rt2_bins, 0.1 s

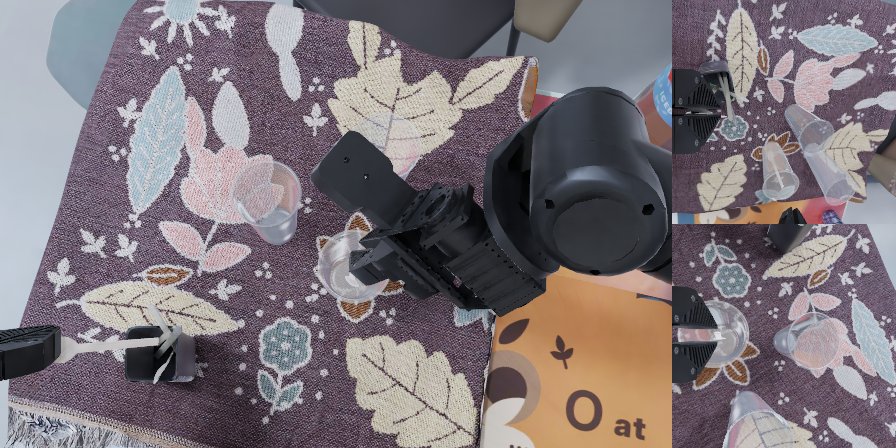R 354 -5 234, 9 31 -95, 90 -43 -6, 12. L 195 272 331, 36 -36 -86, 0 -92 39, 4. Camera 206 3 923, 24 5 -97, 19 -98 0

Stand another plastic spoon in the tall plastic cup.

0 128 125 129 136 131 126 226 136 120 129 121 127 122 255
